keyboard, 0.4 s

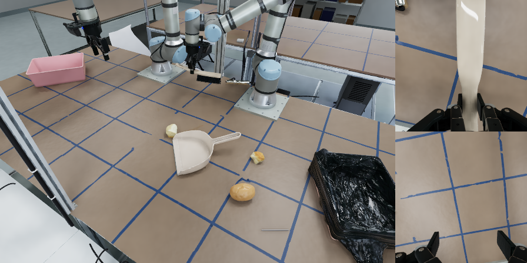R -446 448 1044, 4 100 4, -74 0 67, 87. L -27 622 1263, 0 100 0, -27 0 -96, 26. Camera 763, 0 65 76, 100 0 0

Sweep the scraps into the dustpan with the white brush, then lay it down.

L> a67 r12 s108 q9 x26
